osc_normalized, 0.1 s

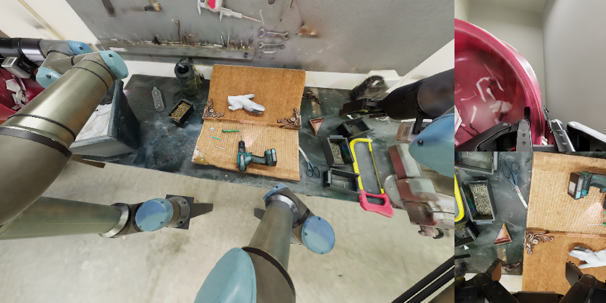R 375 -365 409, 46 1 -89, 0 100 1, 88. L 407 836 559, -27 94 20, 0 -21 98, 18. Camera 72 -3 758, 37 8 -93, 10 -99 -5

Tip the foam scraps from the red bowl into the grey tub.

[0.000, 0.000, 0.000, 0.000, 0.000, 0.000, -1.00, -0.027, -0.075, -0.042, 0.103, 0.036, -0.013, 1.00]
